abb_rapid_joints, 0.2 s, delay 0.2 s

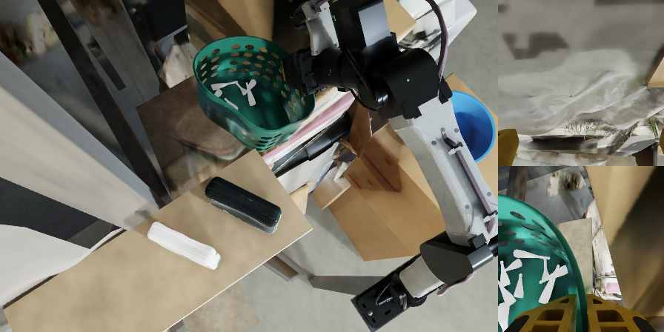R joints -3 102 116 -62 -17 11, 459 -287 199, 65 26 -71, 0 -94 -35, 5. L joints 41 40 65 -65 33 25, 192 362 191, 84 2 -54, 3 -100 0, 94. Camera 204 -45 859, 21 -13 -97, -53 -85 0
T_ROB_R: MoveAbsJ [-3.2,102.5,116.4,-62.3,-16.6,11.2], vmax, fine, tool0;
T_ROB_R: g_MoveTo 4.6;
T_ROB_L: MoveAbsJ [41.5,39.9,65.3,-65.4,33.2,24.8], vmax, fine, tool0;
T_ROB_L: g_MoveTo 94.0;

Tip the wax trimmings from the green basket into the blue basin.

T_ROB_R: MoveAbsJ [-11.9,91.1,106.7,-64.2,-16.7,19.8], vmax, fine, tool0;
T_ROB_R: g_MoveTo 0.0;
